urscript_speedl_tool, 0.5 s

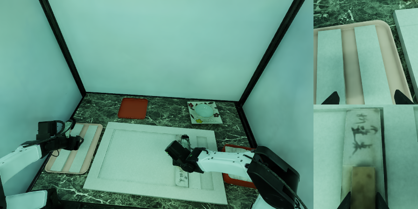R 139 769 377, 5 82 58, 99 2 -12, 29. L -415 732 449, 17 76 62, 98 -3 -22, 72. Camera 817, 1 72 70, 100 -1 0

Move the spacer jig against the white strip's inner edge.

speedl(in_tool([-0.003, 0.001, 0.003, 0.00, -0.01, 0.00]), a=5) # right
rq_move(208) # right
speedl(in_tool([-0.008, -0.074, -0.006, 0.14, -0.06, -0.12]), a=5) # left
rq_move(62) # left
